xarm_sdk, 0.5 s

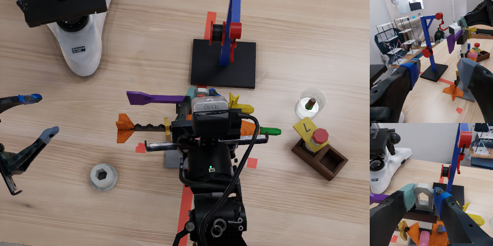R 318 -9 259, 94 19 -29, 19 -98 -2, 22. L 259 208 261, 57 -82 10, -80 -58 -18, 45. Camera 56 -18 910, 31 4 -95, 12 -99 0
right.set_servo_cartesian([317.9, -9.0, 258.9, -176.4, -72.9, 7.6])
right.set_gripper_position(200)
left.set_servo_cartesian([258.5, 208.3, 260.6, -60.1, -78.0, -174.6])
left.set_gripper_position(410)

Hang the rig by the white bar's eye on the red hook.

right.set_servo_cartesian([321.2, -9.5, 271.8, -175.0, -75.6, 5.8])
right.set_gripper_position(0)
left.set_servo_cartesian([256.3, 204.7, 257.6, -58.5, -78.2, -176.8])
left.set_gripper_position(422)
